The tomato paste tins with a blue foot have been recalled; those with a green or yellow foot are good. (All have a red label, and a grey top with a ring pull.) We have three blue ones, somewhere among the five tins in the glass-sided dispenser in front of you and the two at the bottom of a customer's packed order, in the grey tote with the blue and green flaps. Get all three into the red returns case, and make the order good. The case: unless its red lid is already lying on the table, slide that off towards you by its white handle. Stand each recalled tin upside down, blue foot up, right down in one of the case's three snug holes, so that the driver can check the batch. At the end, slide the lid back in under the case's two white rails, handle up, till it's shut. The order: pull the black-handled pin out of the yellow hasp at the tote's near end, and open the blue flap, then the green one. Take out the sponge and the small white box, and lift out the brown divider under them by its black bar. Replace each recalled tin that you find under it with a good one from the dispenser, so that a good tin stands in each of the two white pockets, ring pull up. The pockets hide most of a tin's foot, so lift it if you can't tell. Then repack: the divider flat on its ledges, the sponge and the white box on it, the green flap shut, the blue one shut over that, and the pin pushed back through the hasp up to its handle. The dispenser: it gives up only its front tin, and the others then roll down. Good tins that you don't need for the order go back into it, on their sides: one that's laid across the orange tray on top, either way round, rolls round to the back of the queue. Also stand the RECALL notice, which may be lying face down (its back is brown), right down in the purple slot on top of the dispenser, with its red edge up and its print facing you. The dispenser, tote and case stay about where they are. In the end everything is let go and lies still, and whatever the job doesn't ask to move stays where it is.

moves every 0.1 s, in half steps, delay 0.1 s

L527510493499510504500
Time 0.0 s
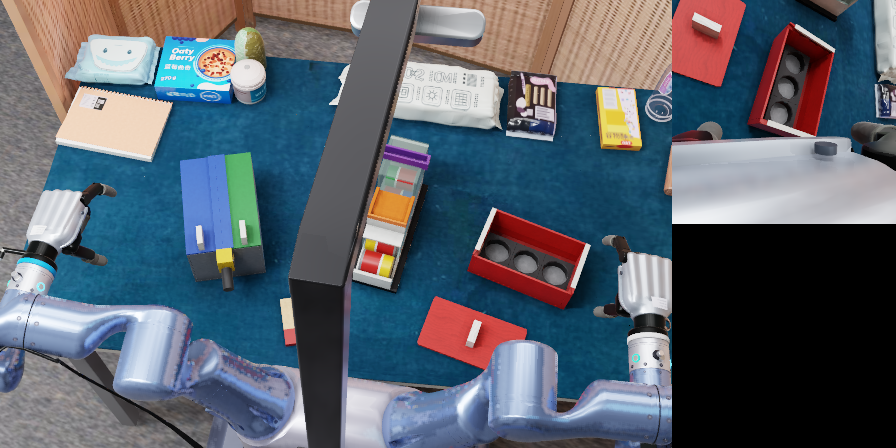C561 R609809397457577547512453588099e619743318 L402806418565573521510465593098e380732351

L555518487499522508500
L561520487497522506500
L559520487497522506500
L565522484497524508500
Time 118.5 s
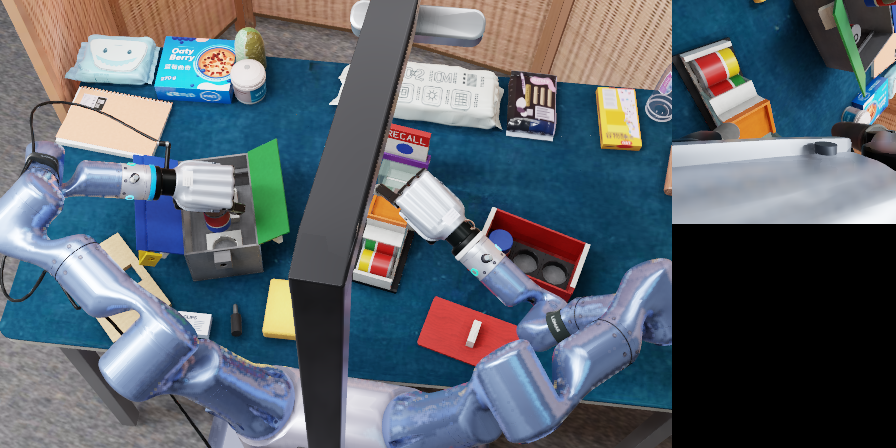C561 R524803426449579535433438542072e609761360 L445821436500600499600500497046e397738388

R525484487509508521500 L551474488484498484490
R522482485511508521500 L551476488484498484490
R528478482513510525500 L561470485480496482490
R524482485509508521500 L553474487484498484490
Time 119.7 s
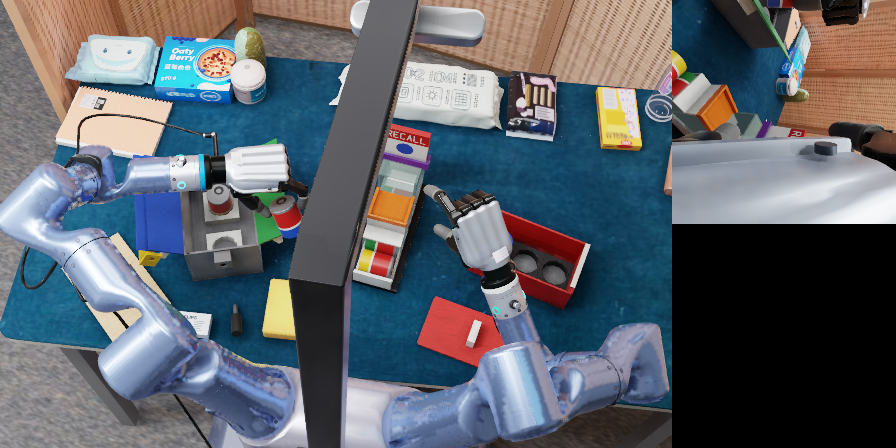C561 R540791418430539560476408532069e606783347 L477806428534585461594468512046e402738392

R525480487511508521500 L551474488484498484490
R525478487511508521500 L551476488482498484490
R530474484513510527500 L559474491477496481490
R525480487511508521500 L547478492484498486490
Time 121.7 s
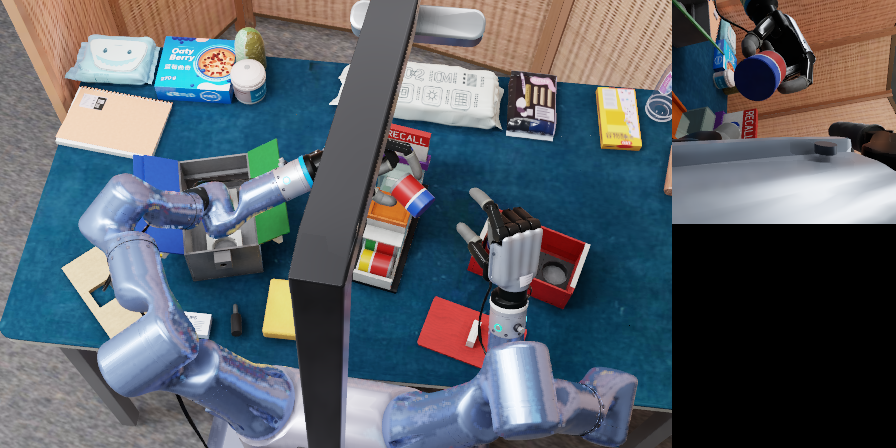C561 R551782411431504572512402517069e597798336 L526786426569513429565446553046e421761402

L519492506493498493490
Re495506491 L521490506493498493490
Re495506489 L523488503491500493490
L517490504493498493490
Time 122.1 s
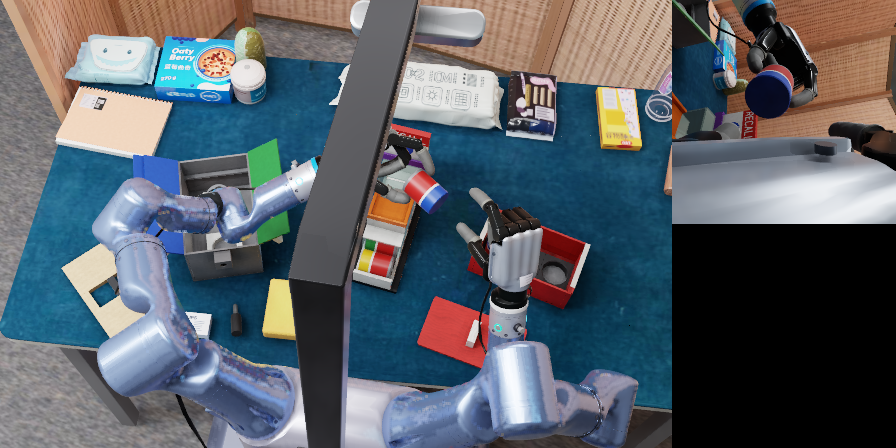C561 R551782411431504572512402517069e596798335 L531785427570505429562446557046e424764403

L513492504495498495490
L512494503495500495490
L513494504495498495490
L513494504495498495490
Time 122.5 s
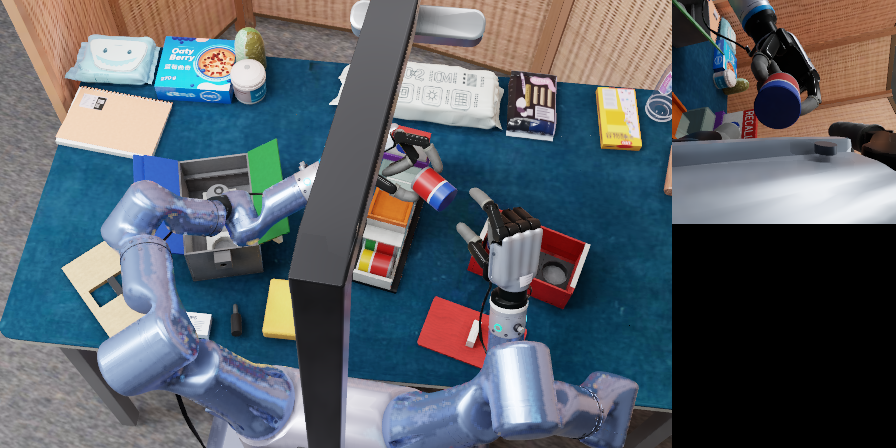C561 R551782411431504572512402517069e596798335 L534784427570500429560446559046e427766403

L510494503496500497490
L504496503
L500496504
L500498504
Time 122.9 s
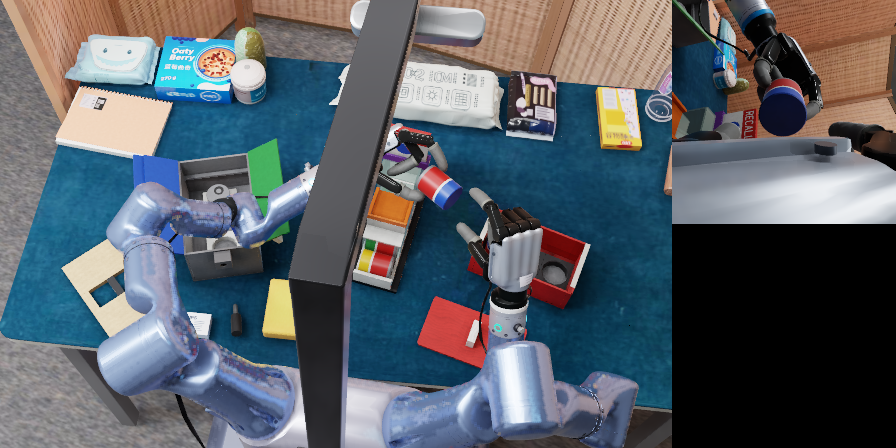C561 R551782411431504572512402517069e596798335 L535783427570497429559446561046e428767403

L500498502
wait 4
R488502514
R477502525502498502500
R475504529
R484502520
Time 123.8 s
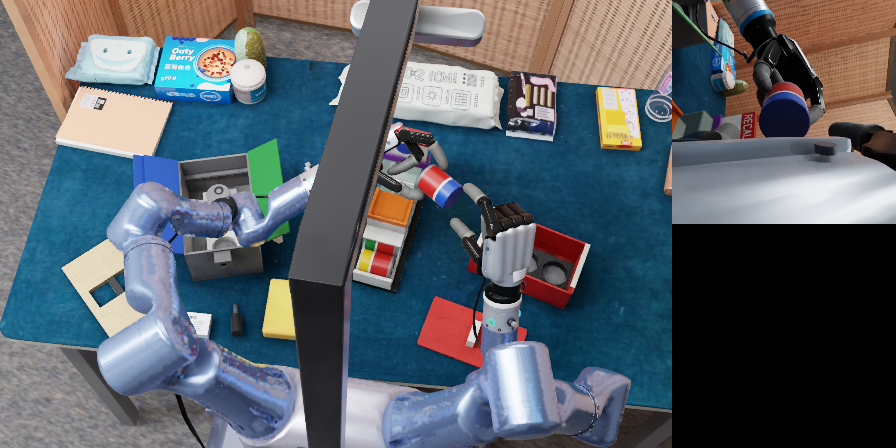C561 R548782414430503572513402516069e594800337 L535783428570497429559446561046e428767403

R488500514
R488500514
R488500514
R490500513
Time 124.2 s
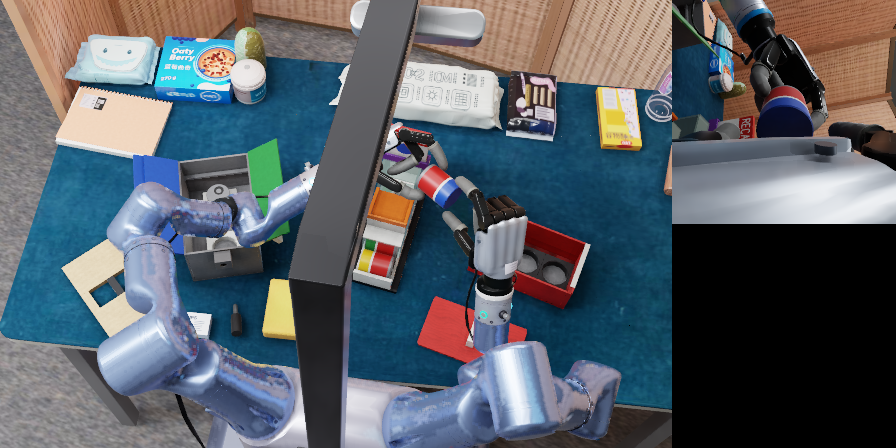C561 R546782417430502571513402516069e591801340 L535783428570497429559446561046e428767403

R489502511
R489502511
R491500511e498496520
R497500506500500500460e502494516
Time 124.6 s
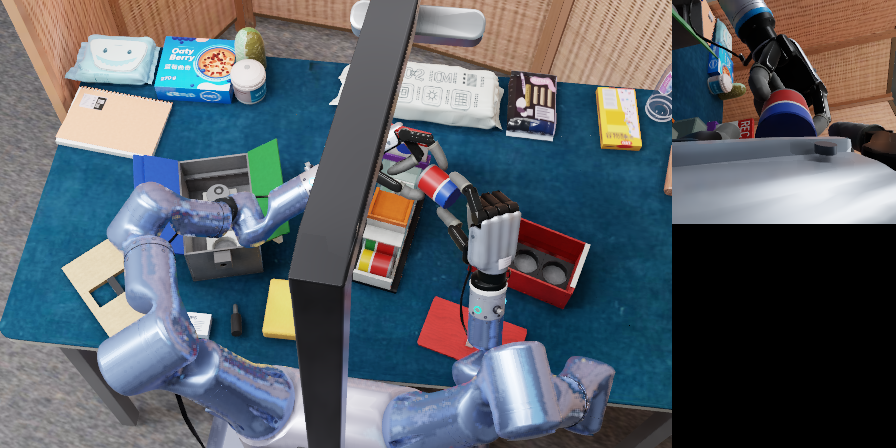C561 R544782420430502572513402516069e590801342 L535783428570497429558446561046e428767403

R498500500500500500460
R500500500500500498480
R498502500500500498481
R498502500500500500480
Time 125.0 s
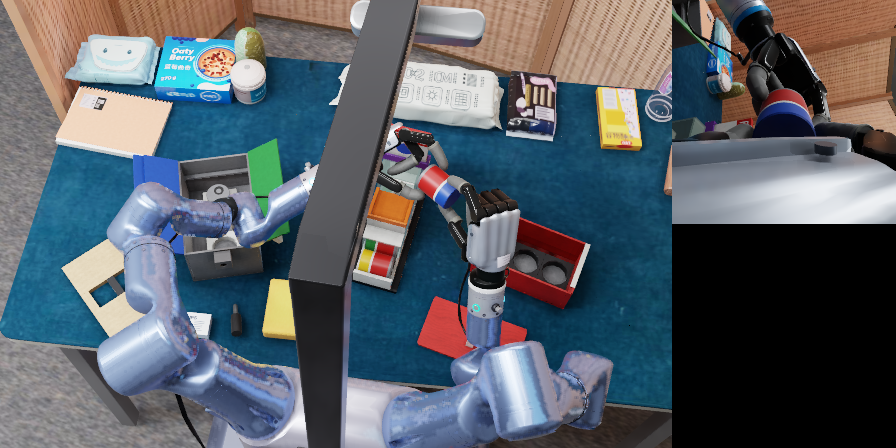C561 R543782420430502572513402516045e590801344 L535783428570496429558446561046e428767403

hold
hold
hold
hold
L498500500500498500524
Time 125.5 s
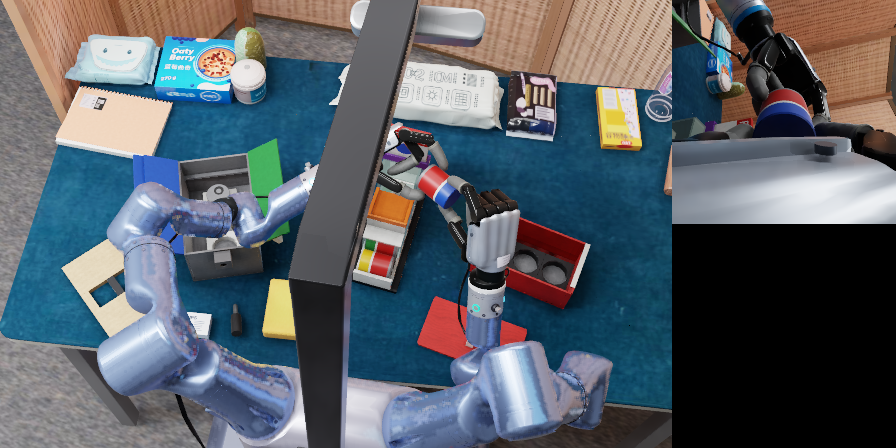C561 R543782420430502572514402516045e590801344 L535783428570497429558446561046e428767403

L498500500500500500524
L500498500500500500514
L502502500500500500506
L502502498
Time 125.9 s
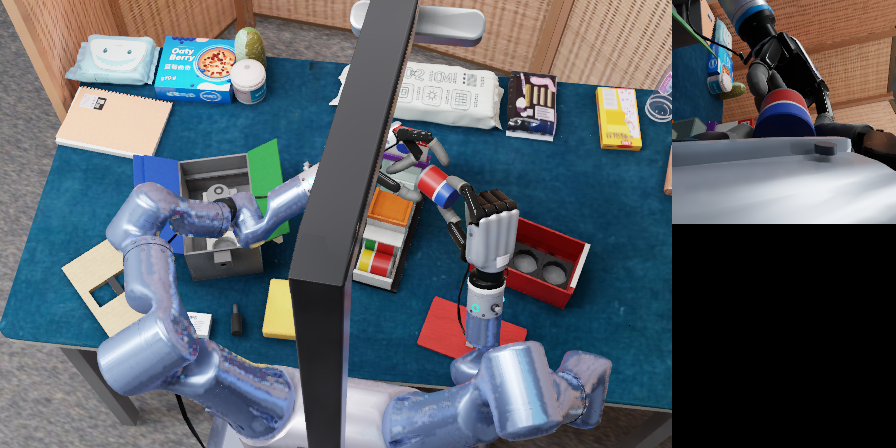C561 R543783420430502572513402516045e590801344 L535782428571496430558446561057e428767403

L502504498
L502504498
L486504516
L468506532
R518516502487502490490 L457508544
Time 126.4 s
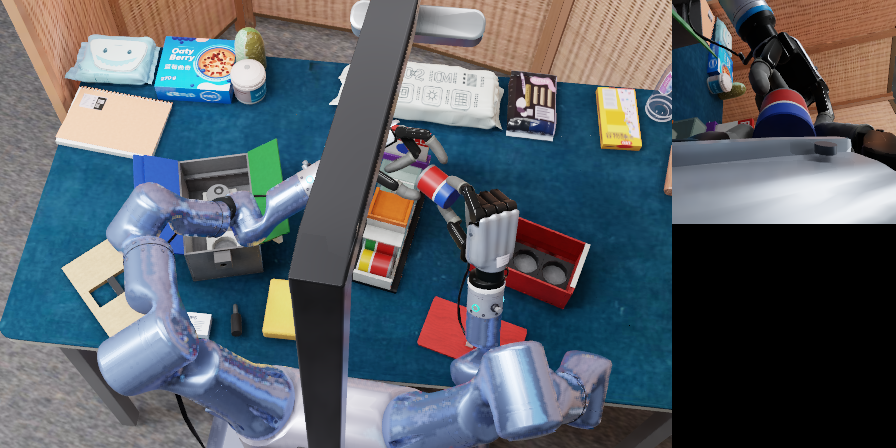C561 R543782420430502572513402516045e591800343 L533782430570494429557446562057e428767403

R535532506474506481490 L457510544
R545542509467508478490 L475510525
R539542507467506480490 L493510509
R541542507469506478490 L502506498
